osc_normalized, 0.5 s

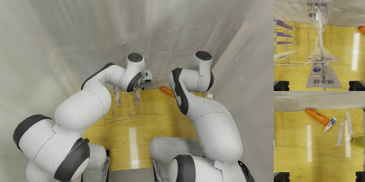R 329 -348 347, -2 -1 -100, 3 -100 0, 78. L 360 -57 316, -3 0 -100, 10 -100 0, 74. Camera -91 -42 1126, 48 -2 -88, -5 -100 -1

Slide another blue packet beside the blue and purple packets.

[0.000, 0.000, 0.000, 0.000, 0.000, 0.000, -1.00, 0.001, 0.001, -0.001, 0.003, -0.003, 0.001, -0.87]
